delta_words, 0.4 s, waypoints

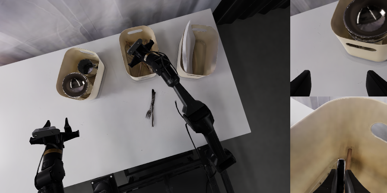R -59 812 299, -57 63 53, 66 -3 75, 9. L -354 667 -59, -28 67 69, 95 27 12, 60. Camera 918, 0 100 7, 100 0 0

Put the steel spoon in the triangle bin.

R left 3 down 6 near 2 tipaway 1 ccw 2 close 9 L right 0 tipaway 0 open 1
